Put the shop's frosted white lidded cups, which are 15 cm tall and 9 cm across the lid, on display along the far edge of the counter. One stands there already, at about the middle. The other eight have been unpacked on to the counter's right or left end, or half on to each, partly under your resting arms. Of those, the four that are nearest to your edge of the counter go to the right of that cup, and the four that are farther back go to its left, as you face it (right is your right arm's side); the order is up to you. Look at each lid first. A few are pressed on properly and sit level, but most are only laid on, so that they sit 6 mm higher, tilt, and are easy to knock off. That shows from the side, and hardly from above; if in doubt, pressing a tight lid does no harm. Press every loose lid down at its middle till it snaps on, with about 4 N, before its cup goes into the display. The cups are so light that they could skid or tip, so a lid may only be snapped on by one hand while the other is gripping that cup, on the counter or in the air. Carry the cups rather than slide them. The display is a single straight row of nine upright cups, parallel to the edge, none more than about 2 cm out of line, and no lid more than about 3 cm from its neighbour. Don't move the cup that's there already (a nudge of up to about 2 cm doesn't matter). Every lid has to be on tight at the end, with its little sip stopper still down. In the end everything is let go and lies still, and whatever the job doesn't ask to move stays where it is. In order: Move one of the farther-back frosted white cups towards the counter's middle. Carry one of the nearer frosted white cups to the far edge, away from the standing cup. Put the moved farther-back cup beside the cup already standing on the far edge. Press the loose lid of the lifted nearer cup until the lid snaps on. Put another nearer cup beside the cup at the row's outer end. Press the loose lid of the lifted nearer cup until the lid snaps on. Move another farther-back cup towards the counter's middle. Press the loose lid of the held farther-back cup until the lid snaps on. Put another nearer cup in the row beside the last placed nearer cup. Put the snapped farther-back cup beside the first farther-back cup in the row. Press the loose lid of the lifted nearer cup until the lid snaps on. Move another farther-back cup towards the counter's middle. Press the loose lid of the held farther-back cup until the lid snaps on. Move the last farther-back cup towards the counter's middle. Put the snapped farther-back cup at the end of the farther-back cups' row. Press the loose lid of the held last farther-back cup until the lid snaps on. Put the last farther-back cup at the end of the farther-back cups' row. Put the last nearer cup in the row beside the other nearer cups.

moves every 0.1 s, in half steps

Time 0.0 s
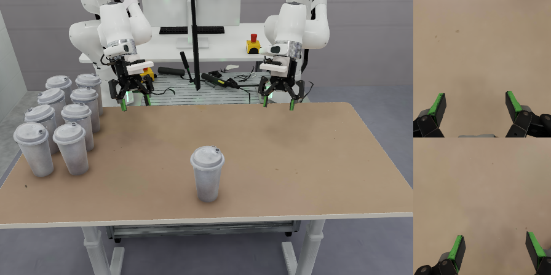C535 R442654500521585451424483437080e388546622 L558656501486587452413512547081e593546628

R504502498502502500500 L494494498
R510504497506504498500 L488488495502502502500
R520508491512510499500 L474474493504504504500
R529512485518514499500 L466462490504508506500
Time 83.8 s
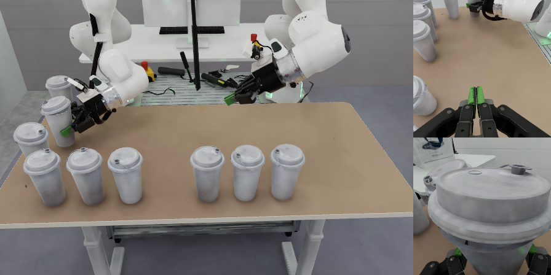C535 R379663487425526439437500577068e399551594 L512628472419557512514500599000e580561581

R603494521498480500490
R603494519500478502490
R606498511500474500490
R606496507500472500490
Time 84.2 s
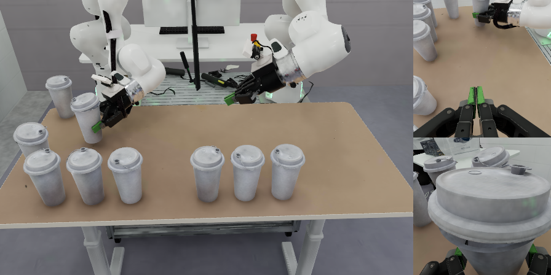C535 R399662490435526428426500567068e401550598 L512628472419557512514500599000e580561581

R606494499498470500490
R606496497498470500490
R607498491500468500490
R609500487500468500490
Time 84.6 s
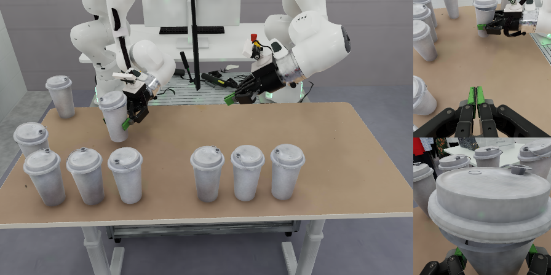C535 R422661490454526415412500548068e403550600 L512628472419557512514500599000e580561581

R607500481500468500490
R609500479498468500490
R607500475498468500490
R608500471500470500490
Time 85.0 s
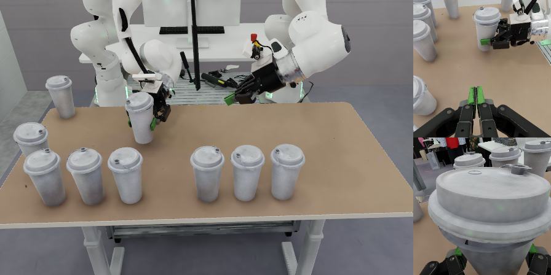C535 R448661485478526406403500523068e408552597 L512628472419557512514500599000e580561581

R606500465500472498490
R604498461500472500490
R602500459500474500490
R602500457500476500490
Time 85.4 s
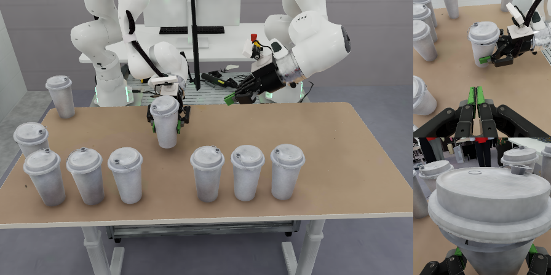C535 R469660478496526404400500504068e413555592 L512628472419557512514500599000e580561581

R590500456500482500490
R578504460500486500490
R554516471500490500490 L484502503
R537528478500492498490 L468504504
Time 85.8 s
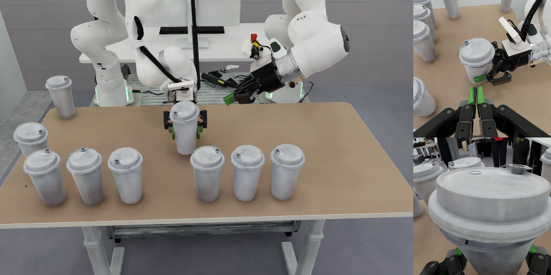C535 R483662471506526404400500494068e419559586 L510628473419557512515500599000e579561581

R515534489 L425512510
R508528494e505516474 L397518513
R504518498e497510480 L387532514
R500512498 L397542511
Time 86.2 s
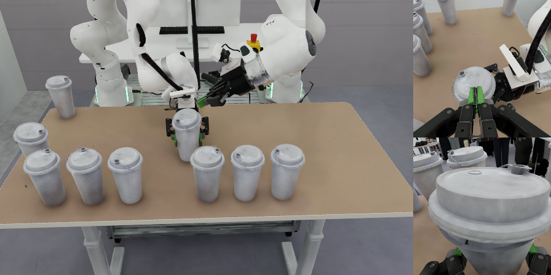C535 R484667470507527404400500493068e420562582 L492632476419557512515500599000e574562581

R502506498 L434536505
R504500500 L458524502
L488506499
hold
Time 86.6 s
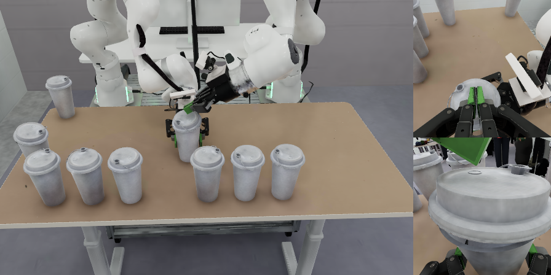C535 R484668470507527404400500493068e420562581 L482637477419557512514500599000e570565579

hold
hold
L498508498
L496518496
L496526496
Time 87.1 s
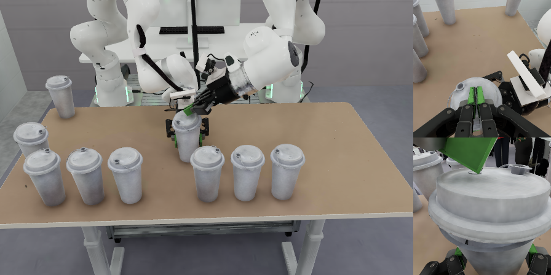C535 R485668470507526404400500493068e420563581 L482640476419557512514500599000e570565579

L496522496
L498514498
L500514500
L500514500
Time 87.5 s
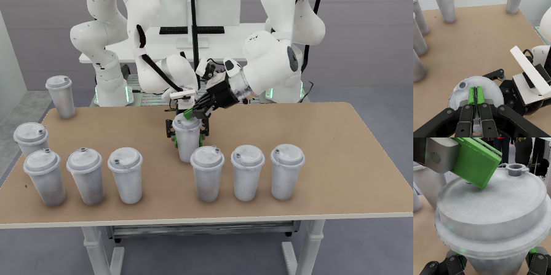C535 R485668470507526404400500493068e420563581 L482642476419557512514500599000e569566578

L500510500
L500506500
L500504500
L500486500
L500468500
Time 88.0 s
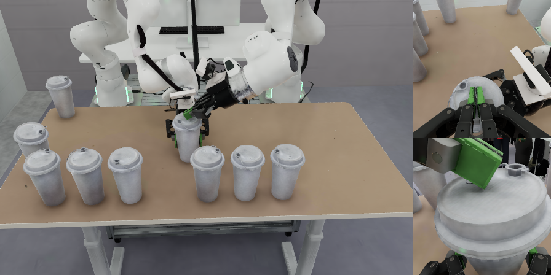C535 R485668470507526404400501493068e420563581 L482641476418556511514500599000e570566578

L500474502
R498506502 L502492504
L502508502
hold
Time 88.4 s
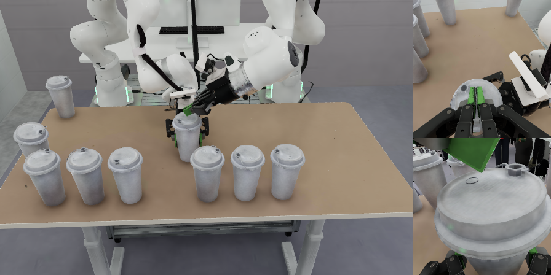C535 R485668470507526404400500493068e420562581 L482639476418557512514500599000e570566578

hold
hold
hold
hold
R500500500500500500514 L512498499
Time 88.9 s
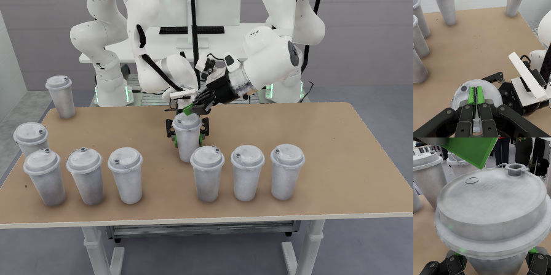C535 R485668470507526404400500493068e420563581 L482638476418557512514500599000e570565579

R500500500500500500513 L526496497
R500500502500500500513 L554492493
R500500504500500500507 L575490492
R499498516 L568512493502500506540
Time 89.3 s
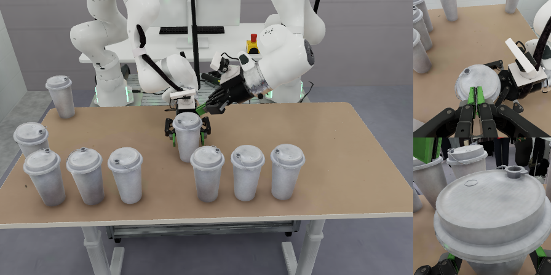C535 R485668471507527404400500493081e420562582 L494637474418556512514500599001e573565578

R498494530 L550536499501500514540
R493486560 L526574497502500530540
R488480581 L520588497506500540540
R466482582498506502500 L520594495506500540540
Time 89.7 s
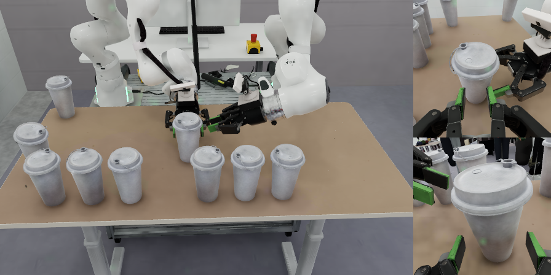C535 R483666483507527404400500493081e417558588 L501653474408538513514499599033e577570571

R447486565498512502500 L516586495502500536540
R410494545500518500500 L506554496501500520540
R388496538500522500500 L504534496500500508534
R368494529498530500500 L500504494498500500525
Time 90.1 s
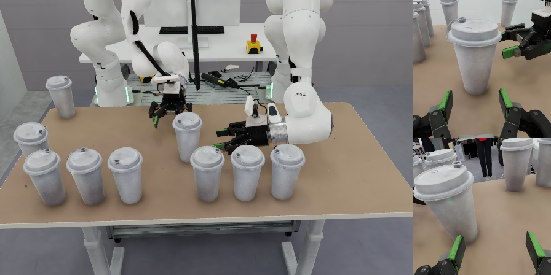C535 R464665492492527404400500508081e411553596 L503664474404526514514500599069e578578563

R369494523498534500500 L500498498500500500517
R371496508500536502500 L500502500500500500508
R368496495500536500500
R369494479500536500500
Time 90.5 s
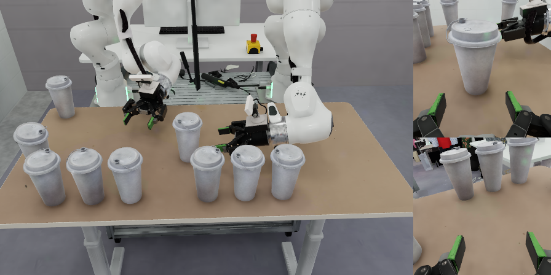C535 R440665493470526408405500531081e407551599 L503663474404526514514500599081e578578563

R371496471500536502500
R376496464500536502500
R378498458500536500500
R380500452500532500500
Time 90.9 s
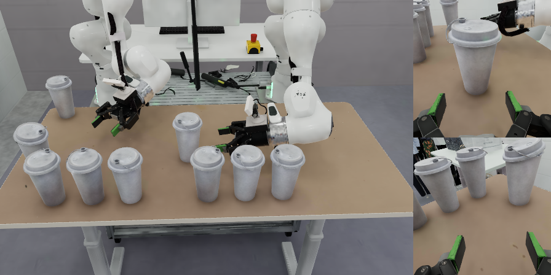C535 R409664484444526421418501558081e404552594 L503664474404525514514500599081e578578563

R382498448500528502500
R396498455500522502500
R412500460502516500500
R443500473500506500500
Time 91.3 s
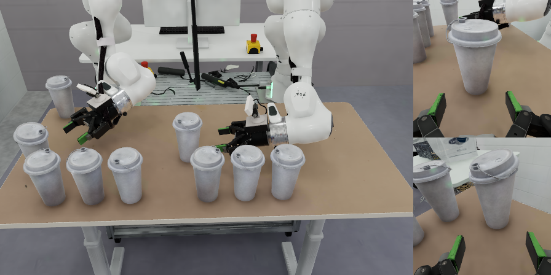C535 R390664476433526430428500569081e402553589 L503664474404526514514500599081e578578563

R463500480
R486502493
hold
hold
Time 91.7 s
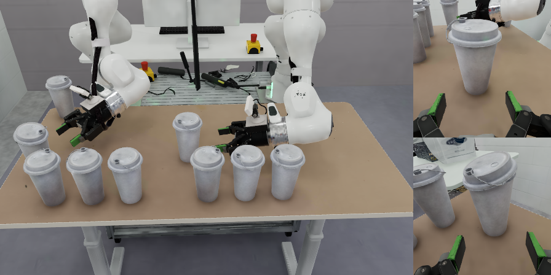C535 R385664474433526431428500570081e401553588 L503664474404526514514500599081e578578563

hold
R494504494 L490504501
R489508487 L480508503
R470518468 L456516506
R458524454 L438522507
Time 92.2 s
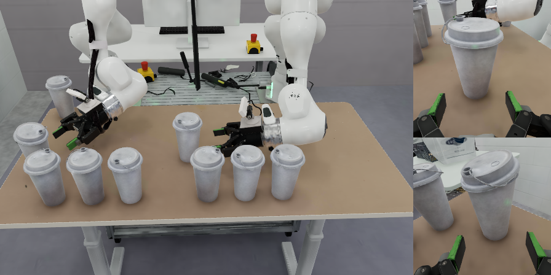C535 R381666470433525430428500569081e401555584 L497666475404526514515500599081e576579563

R445522443 L419520510
R445514439 L417514510
R453506448 L430504506
R460504456 L442502503
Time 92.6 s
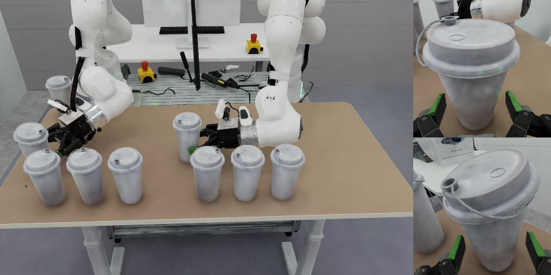C535 R370669459433526430428500569081e400559576 L481668477404526514514500599081e570581563

R473502471 L462500502
R483500479 L474500501
R493500490502500500460 L488500499502498500460
R496502496502500500460 L496500500502498500460
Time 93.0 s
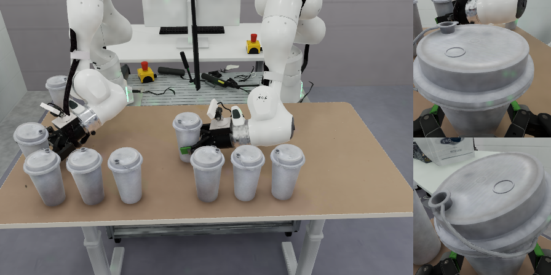C535 R367669455433526430428500569074e400560574 L477669478404526514514500599074e568582563

R498500498500500500460 L498500500500500500460
R498502500500502500460 L500500500500500500460
R498502500500502500460 L500484500500500500460
R498502500500500500460e488500497 L502470502500500500460
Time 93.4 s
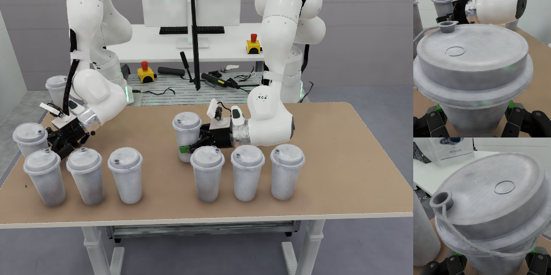C535 R367669455433526431428500570068e400560574 L477668478404525513514500599068e568582563

Re486498499 L526462503500500500460
L550470509
R500502504 L594486511500490500490
R502502504 L618494512500480500490
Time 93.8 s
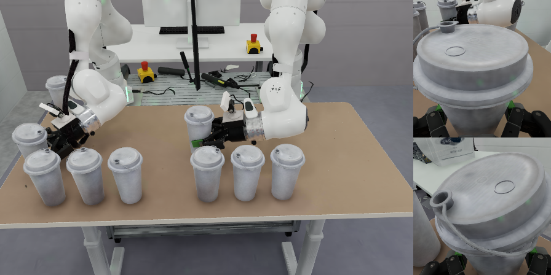C535 R367669455433526430428500569068e398560574 L490662478404526509509500600068e574575567

R502502504 L637496517500470500490
L637492515500468502490
L638494505498462502490
L638496499498460502490
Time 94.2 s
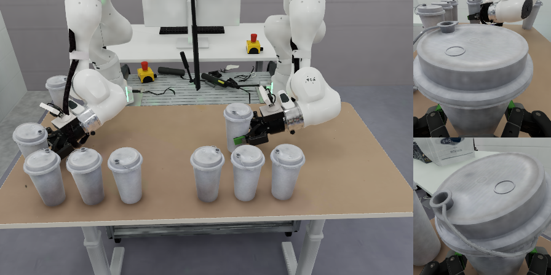C535 R367669455433526430428500569068e398560574 L519662478405526484484500599068e583564577

L635496489500456500490
L633494481500454500490
L632494465498454500490
L628494456498454500490
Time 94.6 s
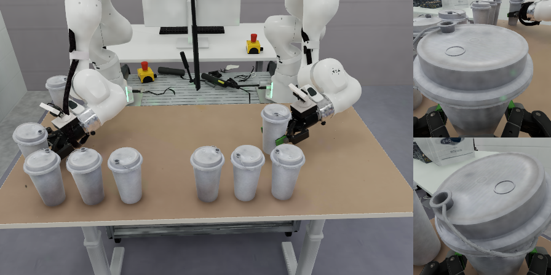C535 R367669455433526430428500569068e398560574 L548661472415526454452500588068e590558584

L621496436500454500490
L614496426500456500490
Re488500497 L591496402500460502490
Re486500497 L576498382498462502490
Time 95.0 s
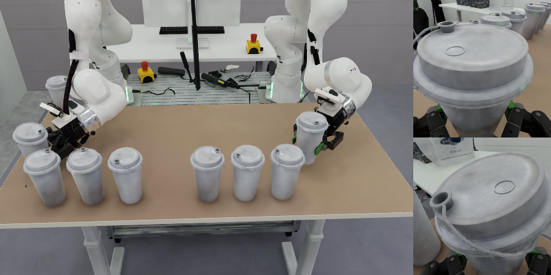C535 R367669455433526430428500569068e397560574 L571660455433525430428500569068e591559582

L541502370500468500490
L519502371500472498490
L503508400500480500490
L502520428500486500490
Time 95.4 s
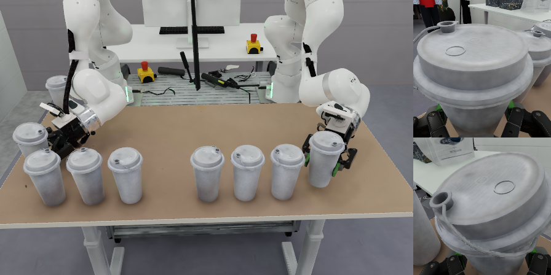C535 R367669455433526430428500569068e396560574 L575662432447526420417500555068e588568571

L502532470500494500490
L503530486
L500520500
L500510500
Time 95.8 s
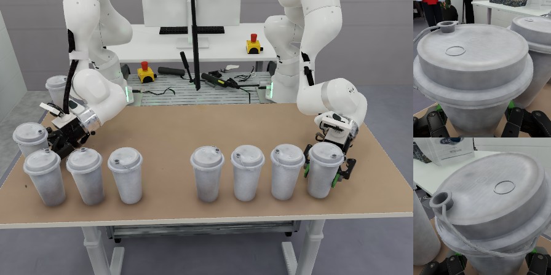C535 R367669455433526430428500569068e396560574 L575668430448526419416500554068e587572567

hold
hold
hold
hold
hold
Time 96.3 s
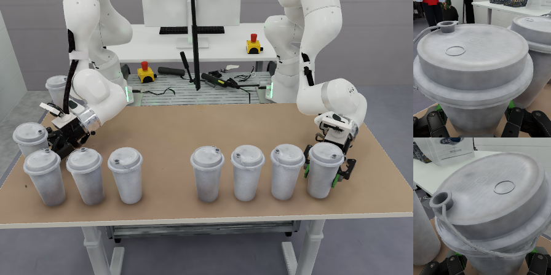C535 R367669455433526430428500569068e396560574 L575668429448526419416500554068e587572567

hold
R500492500
R500480500
R510464501
R520448499
R550454503500498500490
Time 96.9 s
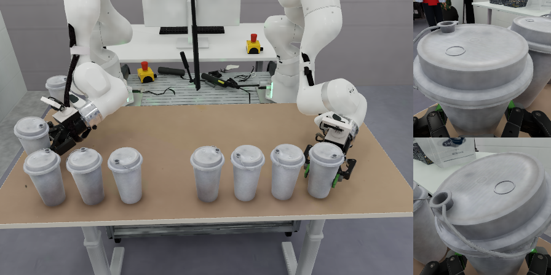C535 R371663456434527430428500569068e396557578 L575668429448526418416500554068e587572567

R572464506500494502490
R594468509498488502490 L500500500500500500514
R600466511498486502490 L502500500500500500513
R603466513498482502490 L502500502500500500513
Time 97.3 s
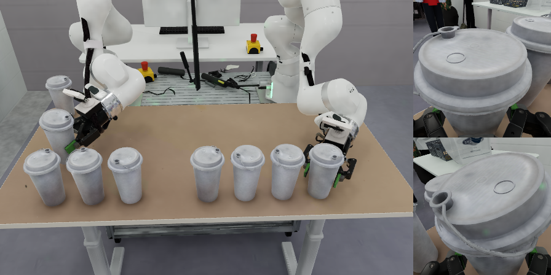C535 R391658458441527424421500562068e399555583 L575668429448526418416500554077e587572567

R602468509498482502490 L502502502500500500507
R602476509498478502490 L507498514
R604478507498476502490 L515494523
R606480509498474502490 L529486552
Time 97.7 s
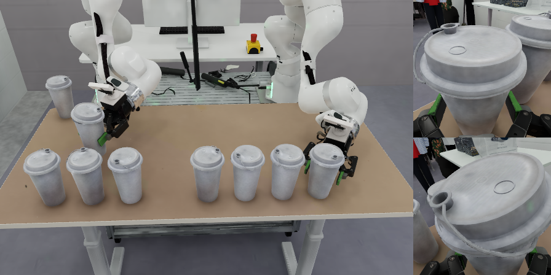C535 R414655461454527415412500548068e401553588 L577667433449526418415500553081e588570569

R606482509498474500490 L538482572
R608488509498474500490 L520476583502506500500
R608488507498474500490 L496472578504512498500
R608490505498472502490 L454466578506522496460
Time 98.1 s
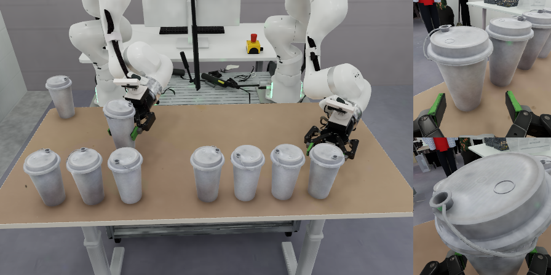C535 R434654464469527409405500532068e404553590 L580663446445527420418500557081e591562577

R608494503498472500490 L432462585508528494460
R608498503498474500490 L411454588510536493460
R612498506496474500490 L408452581510540491460
R612502506496474500490 L403454563511542489460
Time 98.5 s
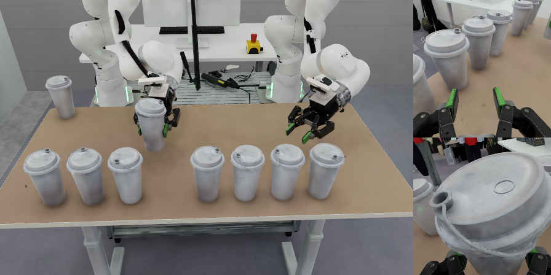C535 R457655467488527405401500513068e407554589 L563654463429534438434501575049e591554591

R608504505498476500490 L399456551511542489460
R608506503498478500490 L394458535509542488460
R610506504498480500490 L397456525507542486469
R600512503498484502490 L395458517507542486478
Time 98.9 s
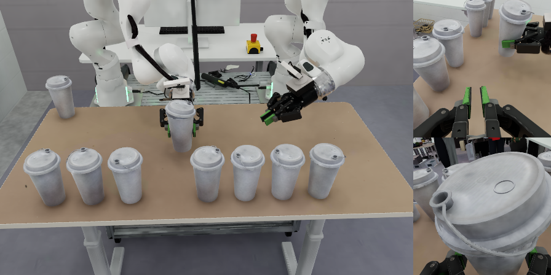C535 R480658470504527404400501496068e413558585 L541645472417542464461501592012e589552596

R592512501498486502490 L393458513507542486488
R566518497496490500490 L390456506505540486500
R544526496496494500490 L386456504503540484500
R518526493 L390462502503534486500
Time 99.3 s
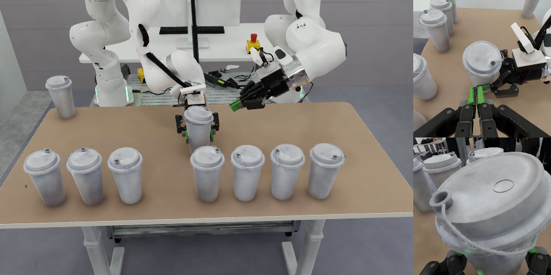C535 R493665472510528404401500489068e418563580 L516635476415551492491501600000e584554591

R512518493 L398474499503528488500
R504506494 L414506500500520492500
R502504494 L420524502500516494500
R504496494e493504490 L446530501500508496500
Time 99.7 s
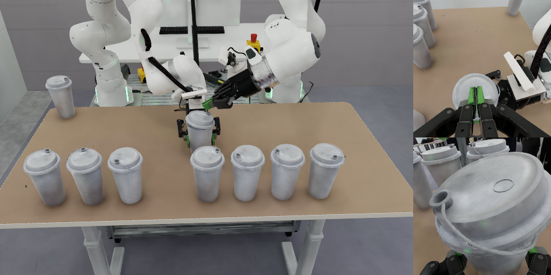C535 R495669472511527404401500489068e420565577 L495636477418556508509499600000e577560584

R504494494e491502490 L468520496
R500494492 L492504498
R500494492
R502494494
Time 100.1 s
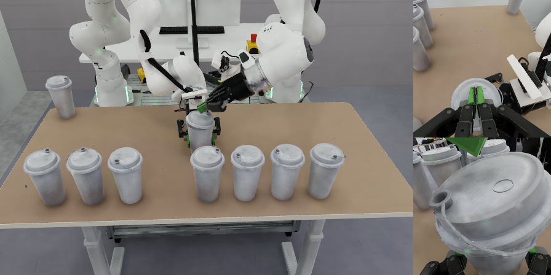C535 R495669471511527404401500489068e419565576 L492637477418557508509500600000e575561582

R502494494
R502494494
R500496496
hold
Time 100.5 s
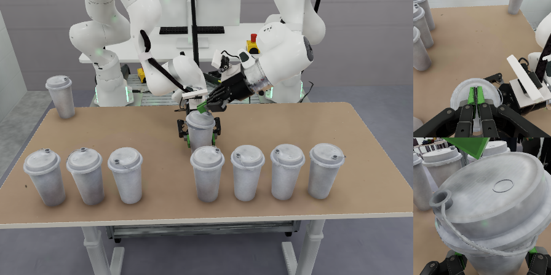C535 R495668471511526404401500489068e419566576 L492637477418557507509500600000e575561582

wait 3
L502510498
L502520498
L500526498
L496522498
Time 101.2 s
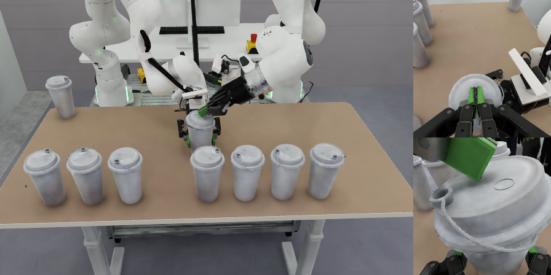C535 R495668471511526404401500489068e419566576 L493641477418557508509499600000e575562582

L498516498
L500516500
R500496500 L500514500
L498508498
